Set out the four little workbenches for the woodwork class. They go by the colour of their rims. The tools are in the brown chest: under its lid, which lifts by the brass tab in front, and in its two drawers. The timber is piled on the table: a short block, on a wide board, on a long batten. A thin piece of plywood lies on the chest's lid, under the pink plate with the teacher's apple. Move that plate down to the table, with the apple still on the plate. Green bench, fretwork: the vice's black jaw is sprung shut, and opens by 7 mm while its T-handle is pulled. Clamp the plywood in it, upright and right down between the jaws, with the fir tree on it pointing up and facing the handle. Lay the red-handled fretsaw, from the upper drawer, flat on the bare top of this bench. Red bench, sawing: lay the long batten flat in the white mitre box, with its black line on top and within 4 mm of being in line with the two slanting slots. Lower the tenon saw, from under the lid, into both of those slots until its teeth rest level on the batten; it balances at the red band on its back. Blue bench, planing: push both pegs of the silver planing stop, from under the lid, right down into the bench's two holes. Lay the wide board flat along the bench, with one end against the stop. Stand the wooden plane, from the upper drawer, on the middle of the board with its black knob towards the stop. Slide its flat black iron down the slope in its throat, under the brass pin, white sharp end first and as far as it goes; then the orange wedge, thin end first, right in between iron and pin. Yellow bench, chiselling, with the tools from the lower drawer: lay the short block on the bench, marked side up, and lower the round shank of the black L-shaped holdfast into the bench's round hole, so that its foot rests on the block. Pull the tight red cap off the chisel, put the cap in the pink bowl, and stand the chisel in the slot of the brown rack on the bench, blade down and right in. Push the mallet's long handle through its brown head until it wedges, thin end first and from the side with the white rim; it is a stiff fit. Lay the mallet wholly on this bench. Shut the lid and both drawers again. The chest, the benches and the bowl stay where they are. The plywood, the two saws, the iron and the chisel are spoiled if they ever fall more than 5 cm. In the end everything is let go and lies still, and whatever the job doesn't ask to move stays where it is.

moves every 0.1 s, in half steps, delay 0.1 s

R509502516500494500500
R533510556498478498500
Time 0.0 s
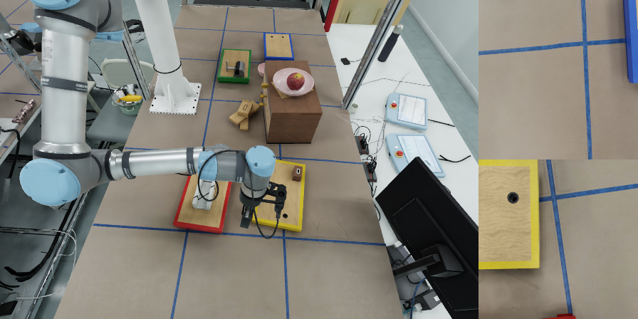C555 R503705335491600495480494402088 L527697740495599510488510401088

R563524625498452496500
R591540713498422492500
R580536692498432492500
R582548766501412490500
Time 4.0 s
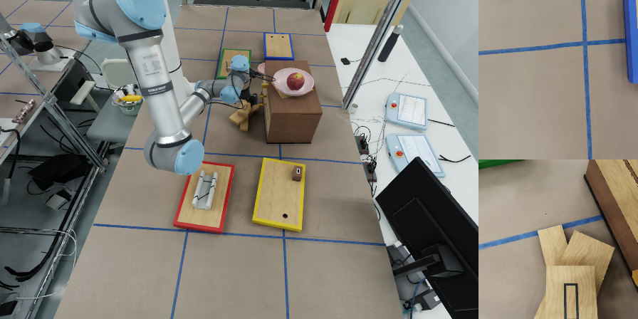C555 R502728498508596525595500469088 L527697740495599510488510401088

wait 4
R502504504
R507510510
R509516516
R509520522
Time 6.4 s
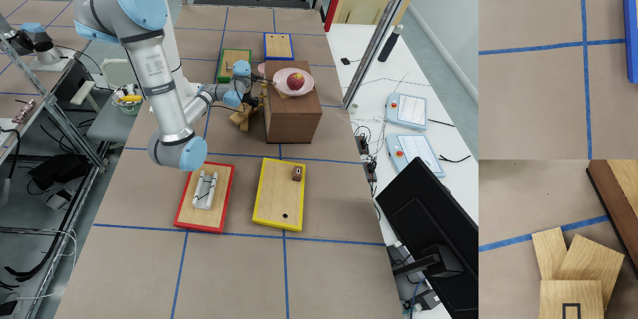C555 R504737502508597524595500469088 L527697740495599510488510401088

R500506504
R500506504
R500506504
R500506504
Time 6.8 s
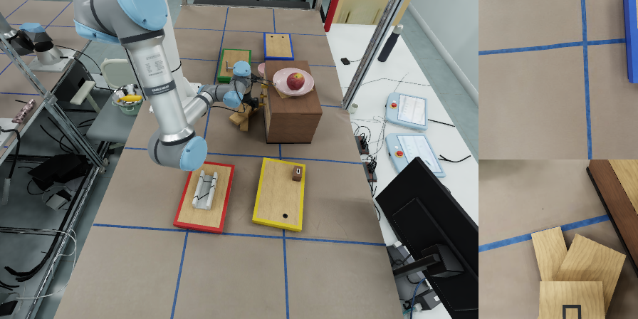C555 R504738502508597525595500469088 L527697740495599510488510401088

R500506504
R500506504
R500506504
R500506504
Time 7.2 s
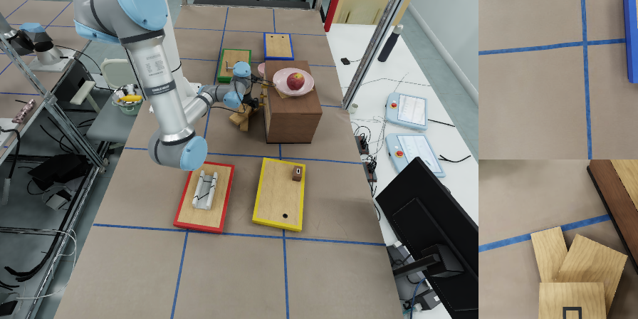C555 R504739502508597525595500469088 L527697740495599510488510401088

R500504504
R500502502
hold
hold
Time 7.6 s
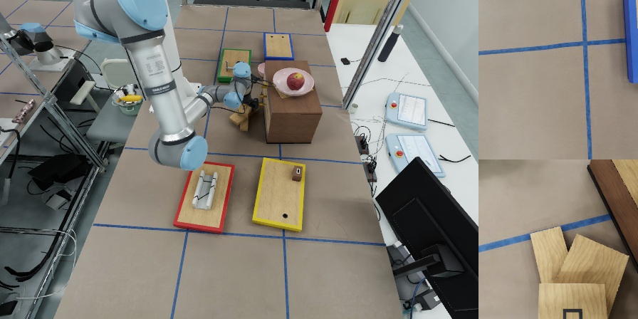C555 R505740503508597525595500469088 L527697740495599510488510401088

hold
R500500502500500500460
R500500502500500500460
R500500502500500500460
hold
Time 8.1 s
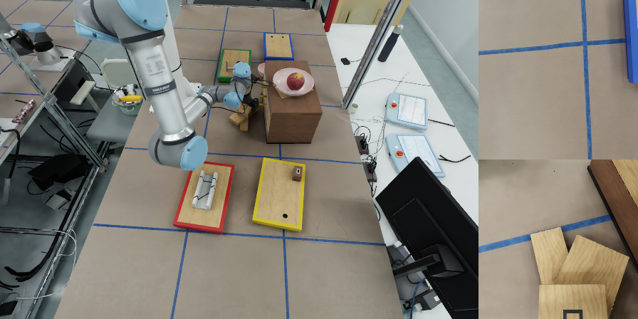C555 R505740503508597525595500469081 L527697740495599510488510401088

R500500500500500500460
R500500498500500500460
R500500498500500500460
R500500498500500500460
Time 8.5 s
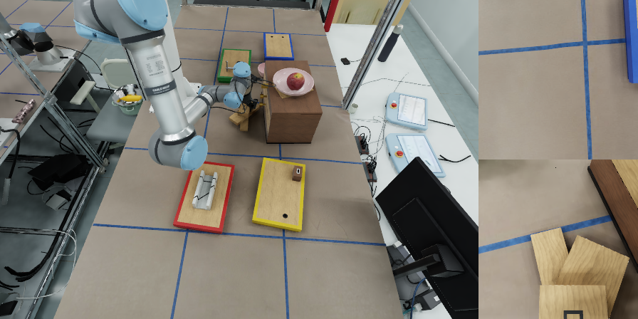C555 R505740503508597525595500469061 L527697740495599510488510401088

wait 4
R500490498
R500480500
R500468500
R502458502
R504460502
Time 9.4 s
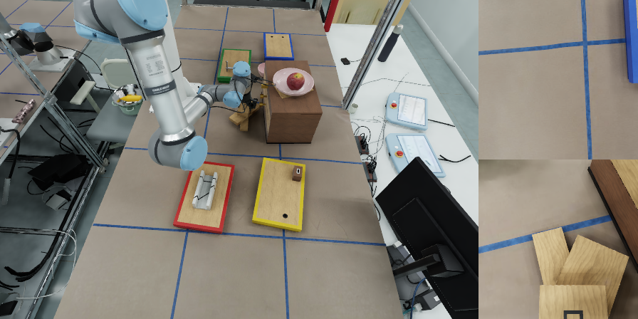C555 R504738503508597525595500469061 L527697740495599510488510401088

R504458502
R502458502
R502466502
R502474502
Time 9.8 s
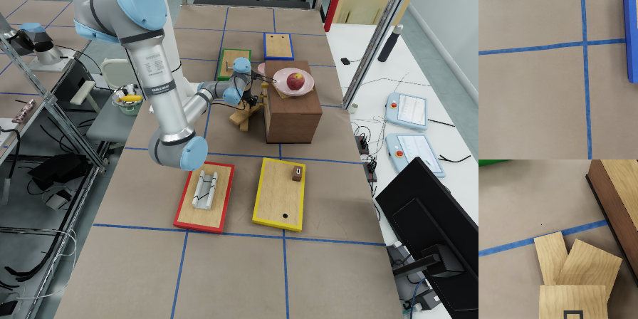C555 R504734503508597524595500469061 L527697740495599510488510401088

R502484502
R504490502
R504494502
hold
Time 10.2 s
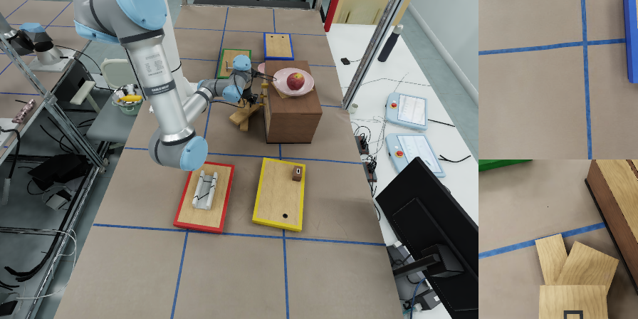C555 R504731503508597525595500469061 L527697740495599510488510401088

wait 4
R498504498
R498504498
hold
hold
hold
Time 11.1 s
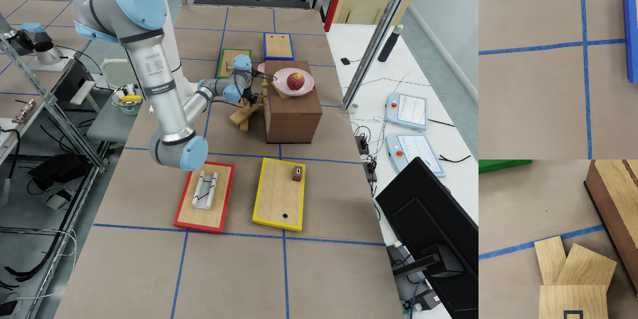C555 R505731503508596525595500469061 L527697740495599510488510401088

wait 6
R506496468
R516490387500498500490
R523474288500496498490
R522474303
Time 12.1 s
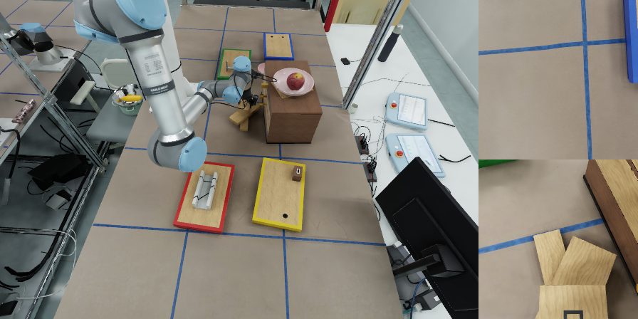C555 R505731498508597524595500469061 L527697740495599510488510401088

R513456247502494498490
R496444236502494498490
R493450288
R487452322
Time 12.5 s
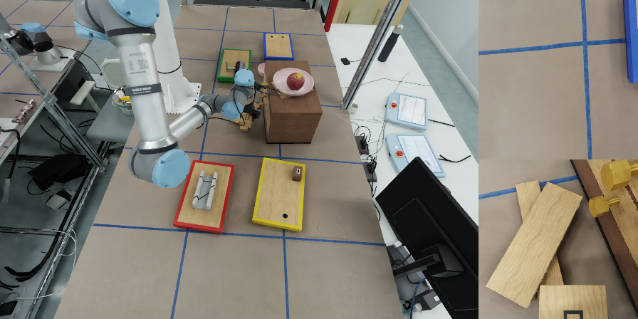C555 R507727469508597525596500471061 L527697740495599510488510401088

R488466388
R492478432
R496486464
R499492482
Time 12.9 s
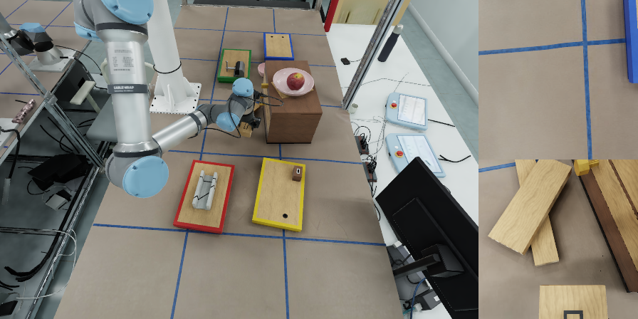C555 R505723453508596525596500472061 L527697740495599510488510401088

R500494492
R502496496
R502496498
hold
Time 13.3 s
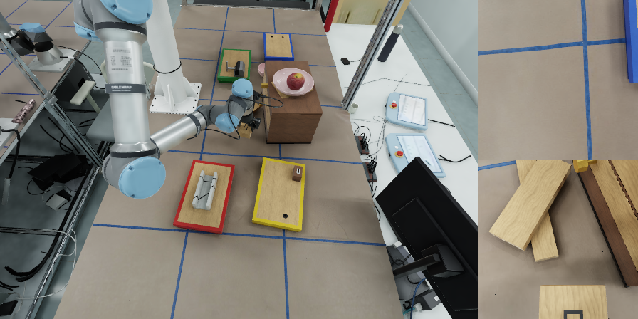C555 R505722451508596525596499472061 L527697740495599510488510401088

hold
hold
R509506489
R538518456496498500490
R577536404492494500490
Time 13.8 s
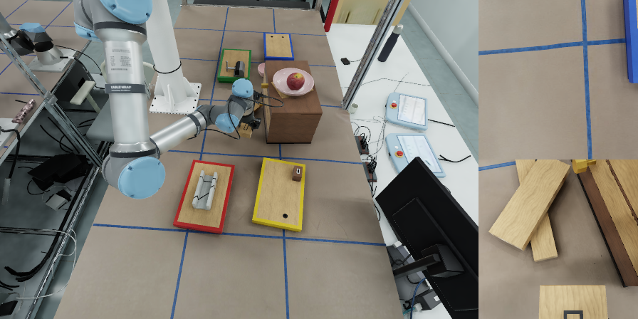C555 R505722451508596526596499472061 L527697740495599510488510401088

R620550339488492501490
R654554274488490503490
R628542307490492503490
R640534266492492504490
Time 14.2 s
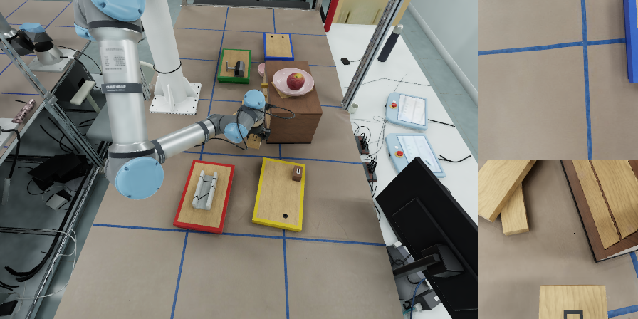C555 R518727434507597522597498475061 L527697740495599510488510401088

R599520325496494502490
R609512282498494504490
R611502246502494502490
R589498289
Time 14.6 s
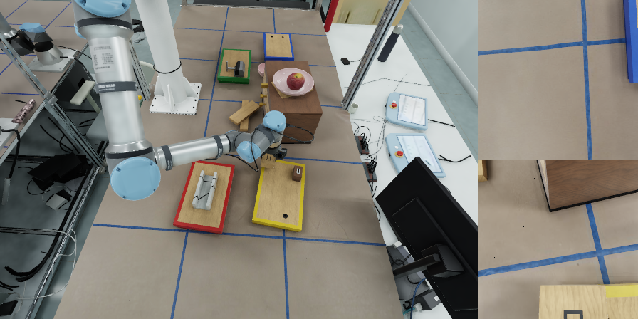C555 R532730410505598520598499478061 L527697740495599510488510401088

R584488267506496502490
R570478270508496500490
R559474281510498499490
R543474320510498497490
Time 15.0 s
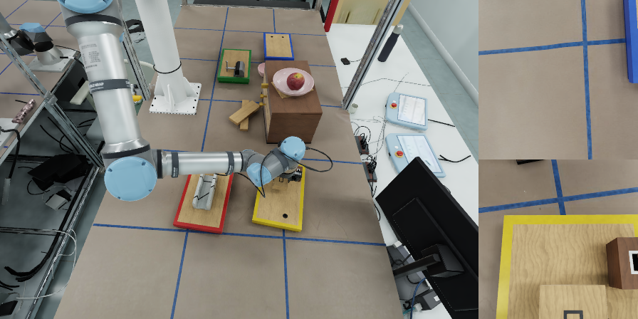C555 R543729382504598522598500480061 L527697740495599510488510401088

R528482376508500498490
R514488427
R508494464
R503498482
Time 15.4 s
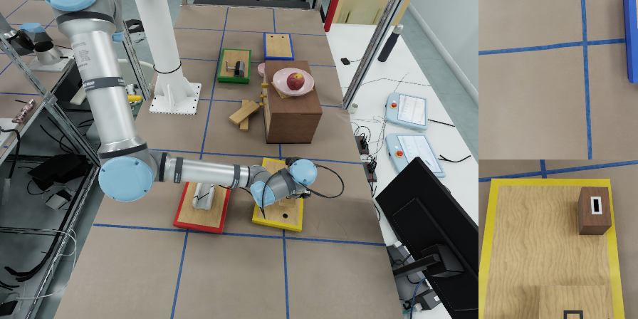C555 R547726364505597525598500481061 L527697740495599510488510401088

R502500492
hold
hold
hold
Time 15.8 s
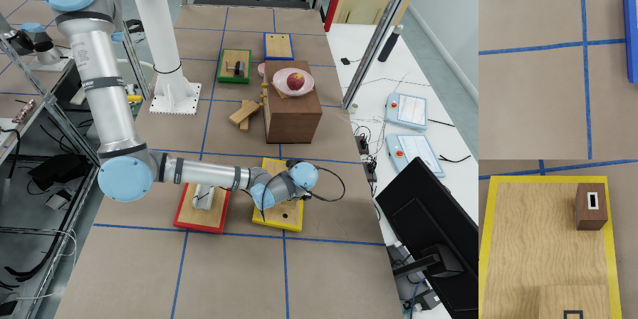C555 R547726363505597525598500480061 L527697740495599510488510401088

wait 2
R500510502
R500518502
R500520502
R500524504
R500526504
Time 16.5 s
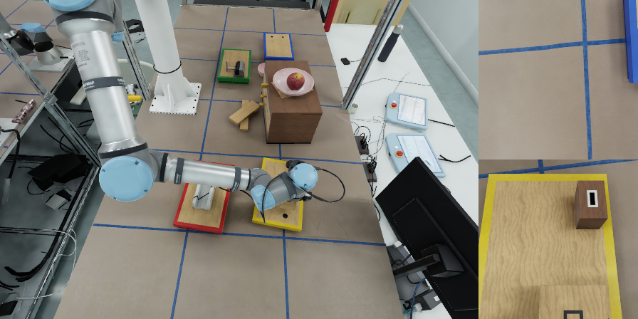C555 R547727362506597525598500480061 L527697740495599510488510401088

R500526504
R500526504
R500522504
R500522504502498502490
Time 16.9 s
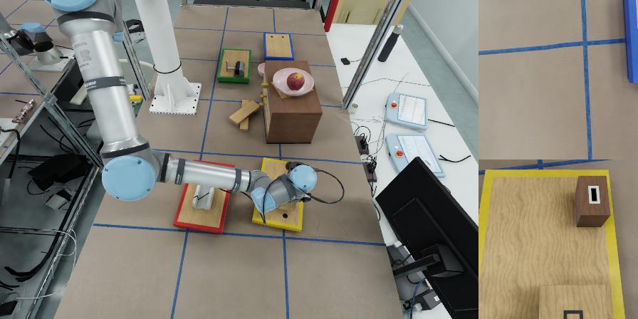C555 R548730363506597525598500480061 L527697740495599510488510401088

R500520504
R498520502
R498518504
R498518502
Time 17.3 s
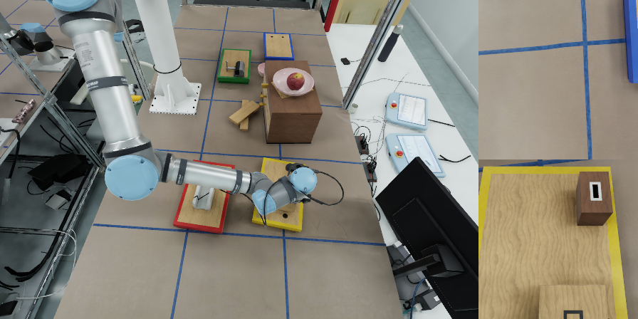C555 R548732363505596526598500481060 L527697740495599510488510401088

R498516504
R498514504
R498514504
R500510502
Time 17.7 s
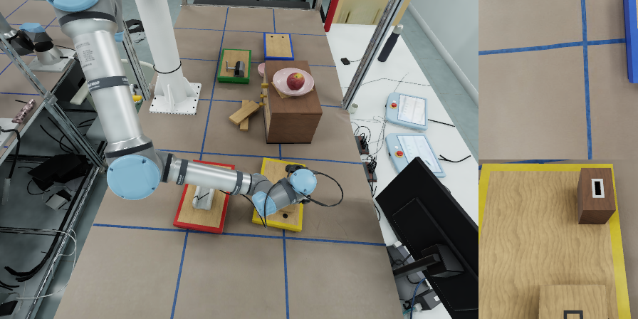C555 R548734363505596526598500481061 L527697740495599510488510401088

R500510502
R500510502
R498510502
R498510502
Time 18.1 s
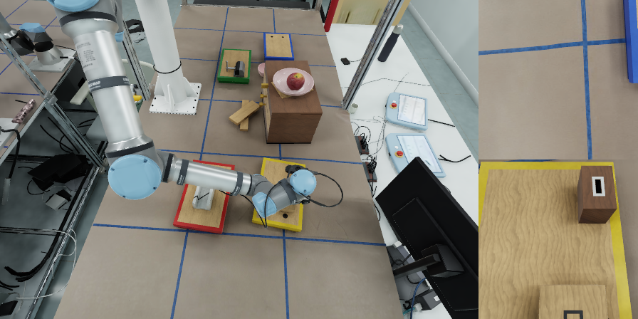C555 R548735363505596526598500481061 L527697740495599510488510401088

R498510502
R498510502
R500512502
R500512502
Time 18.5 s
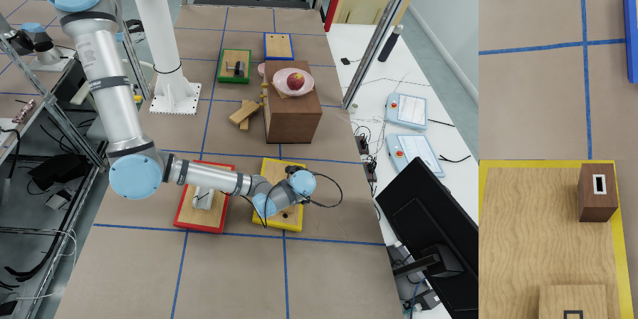C555 R548736363505596526598500481061 L527697740495599510488510401088

R500512504
R498510504
R498508502
R498506502
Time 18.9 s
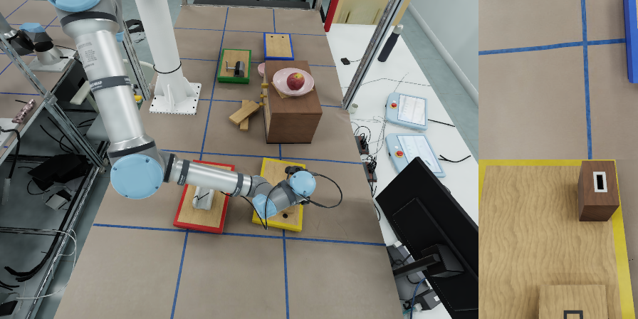C555 R548737363505596526598500481061 L527697740495599510488510401088

R498504502
R498504502
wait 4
R500500500502500500516
R500500500502500500516
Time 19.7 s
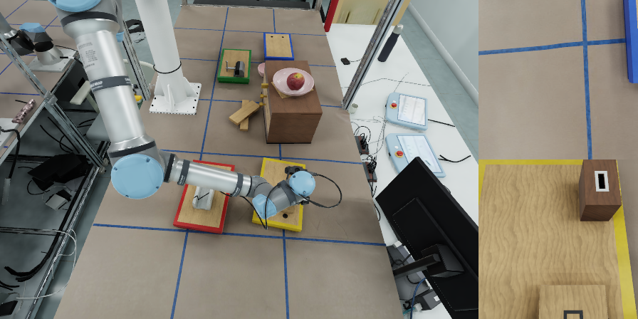C555 R548738363505596526598500481061 L527697740495599510488510401088

R500500500502500500516
R500500500500500500516
R500500500500500500513
hold
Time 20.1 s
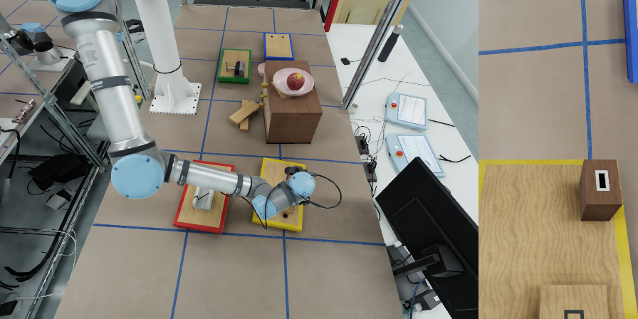C555 R548738363505596527598501481077 L527697740495599510488510401088

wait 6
R500490496
R500482494
R497470490
R495462486
R495466488
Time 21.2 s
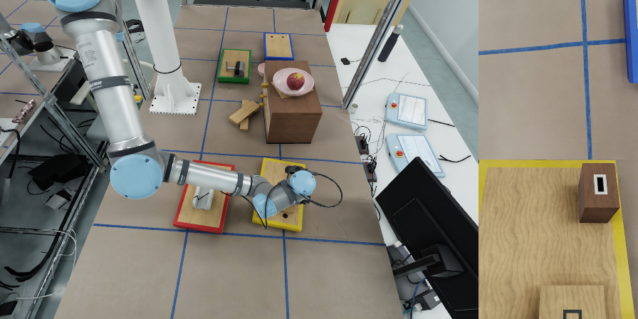C555 R548736363505596527598500481076 L527697740495599510488510401088

R495466488
R497466488
R497474490
R498482492
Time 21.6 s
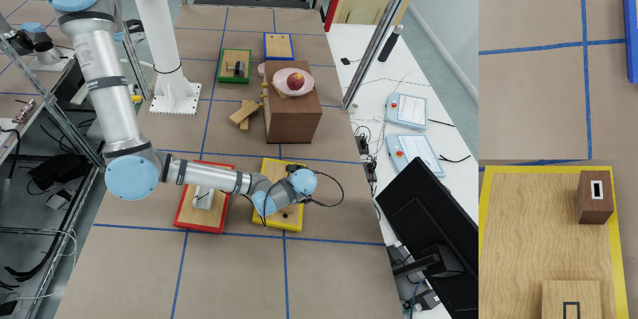C555 R548732362505596527598500481076 L527697740495599510488510401088

R498490494500502500466
R498494496500502500466
R498498496500502500466
hold
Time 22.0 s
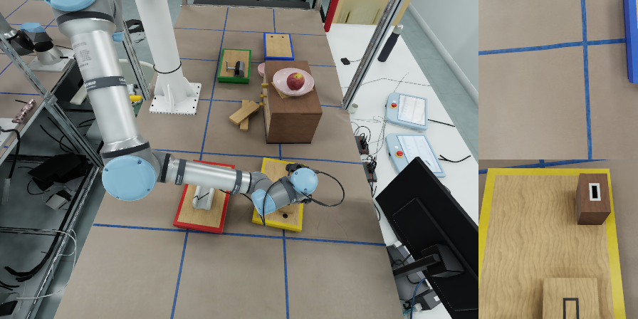C555 R547730361505596527598500481069 L527697740495599510488510401088

R500502498500500500480
R500502500500500500495
hold
hold
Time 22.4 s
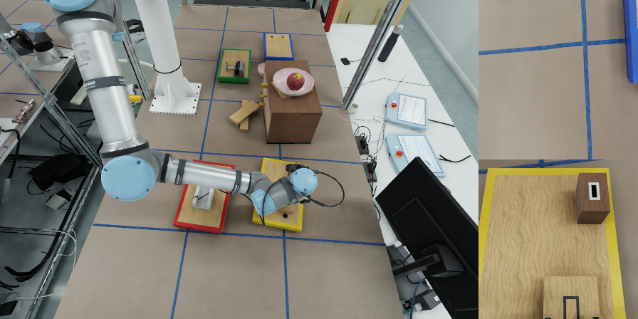C555 R547730361505596527598500481042 L527697740495599510488510401088

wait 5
R500492502
R500486502
R500476502
R500466500
R500464496
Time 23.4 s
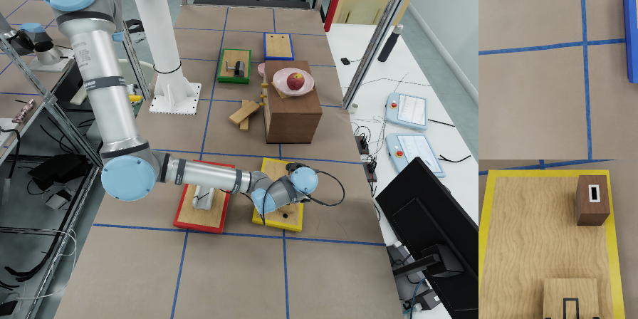C555 R547729362505596527598500481042 L527697740495599510488510401088

R500462496
R500472496
R498480496
R498488496
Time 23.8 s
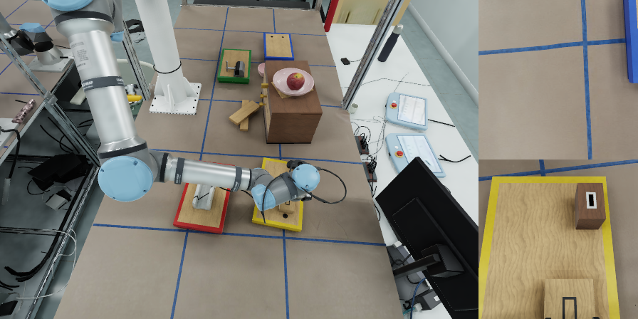C555 R547725362505596527598500481042 L527697740495599510488510401088

R498492496
R498496496
R500496498
hold
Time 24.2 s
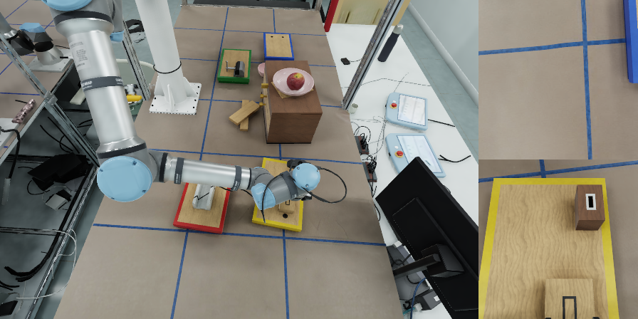C555 R547724361505596527598500481042 L527697740495599510488510401088

R496500504
R489506519498504502500
R476514541496508502500
R460524570494514504500
R441530601492520506500
R425532626492526506500
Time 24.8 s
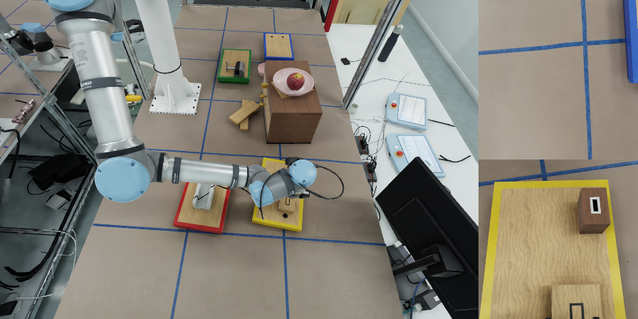C555 R545725365505597525597501478042 L527697740495599510488510401088

R410528647492532504500
R394522664494536504500
R383512674496538502500
R375500677498540502500
